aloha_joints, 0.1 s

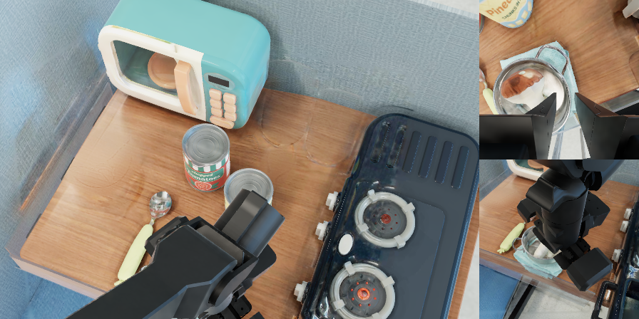R joints -16 80 40 -41 -7 15, 237 -44 34, 19 8 -98, -49 -86 -16, 22. Camera 22 -169 850, 45 18 -88, 37 -93 0
[-0.274, 1.405, 0.707, -0.710, -0.123, 0.267, 0.26]

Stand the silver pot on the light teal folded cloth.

[-0.274, 1.405, 0.707, -0.710, -0.123, 0.268, 0.26]
